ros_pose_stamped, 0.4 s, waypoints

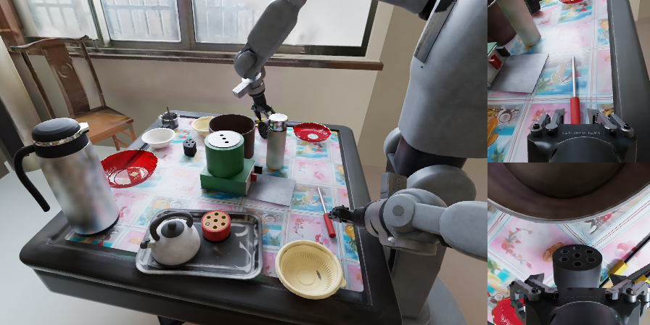R 458 -390 57, -26 -25 -93, 72 -70 -1, 101. L 207 108 51, 27 -65 -71, -96 -12 -26, 38. Camera 352 675 599, 16 -81 -57, -98 -20 0
right_pose: {position: {x: 0.4582, y: -0.3904, z: 0.0575}, orientation: {x: 0.904, y: 0.384, z: -0.174, w: 0.067}}
right_gripper: {position: 0.1013}
left_pose: {position: {x: 0.2066, y: 0.1076, z: 0.0506}, orientation: {x: 0.662, y: -0.644, z: 0.353, w: 0.150}}
left_gripper: {position: 0.0377}

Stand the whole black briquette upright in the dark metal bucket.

right_pose: {position: {x: 0.4580, y: -0.3898, z: 0.0370}, orientation: {x: 0.905, y: 0.384, z: -0.172, w: 0.067}}
right_gripper: {position: 0.0603}
left_pose: {position: {x: 0.2063, y: 0.1075, z: 0.0505}, orientation: {x: 0.662, y: -0.644, z: 0.353, w: 0.151}}
left_gripper: {position: 0.0363}
